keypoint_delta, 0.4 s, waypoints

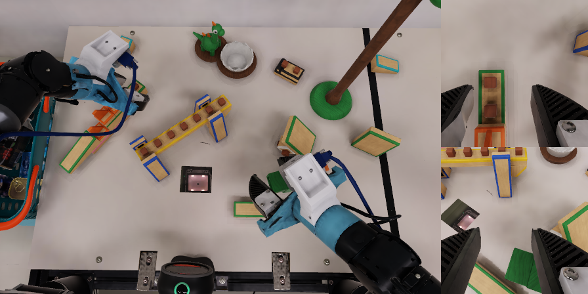R 92 560 112, -44 67 60, 82 3 57, 49. L -196 611 307, 32 88 36, 77 -2 -64, 57. Camera 690, 0 96 28, 100 0 0

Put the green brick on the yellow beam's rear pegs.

R497500498495501493499499502 L496504512504499507495496510
